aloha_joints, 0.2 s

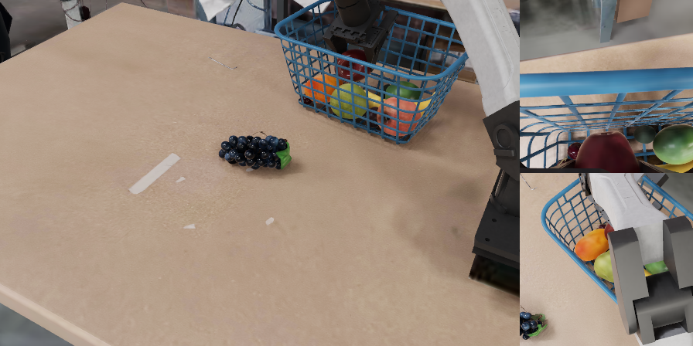R joints -37 141 114 -52 29 61, 366 -336 81, -16 -48 -86, -98 21 6, 67. Camera 20 642 605, 40 -67 -63, -86 -50 -1
[-0.647, 2.465, 1.988, -0.907, 0.501, 1.071, 0.91]

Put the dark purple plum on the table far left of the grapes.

[-0.648, 2.377, 2.152, -1.135, 0.447, 1.003, 0.37]
